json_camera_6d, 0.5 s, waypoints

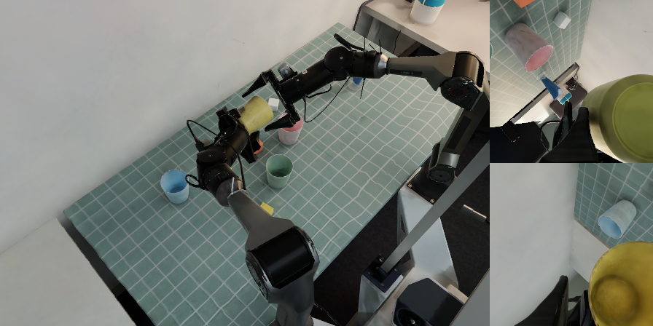R 35 -130 960, -83 47 30, 55 78 32, 95. L 3 -98 936, 31 -52 79, -53 -79 -31, 63. Camera 985, 0 -54 -84
{"right": {"position": [0.035, -0.130, 0.960], "rotation": [0.081, -0.425, 0.901, 0.546, 0.776, 0.317], "gripper": 0.095}, "left": {"position": [0.003, -0.098, 0.936], "rotation": [-0.791, 0.319, 0.522, -0.525, -0.792, -0.311], "gripper": 0.063}}

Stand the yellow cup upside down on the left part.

{"right": {"position": [0.093, -0.142, 0.944], "rotation": [0.045, -0.589, 0.807, 0.644, 0.635, 0.428], "gripper": 0.096}, "left": {"position": [-0.056, -0.041, 0.912], "rotation": [-0.913, 0.214, 0.347, -0.318, -0.907, -0.277], "gripper": 0.056}}
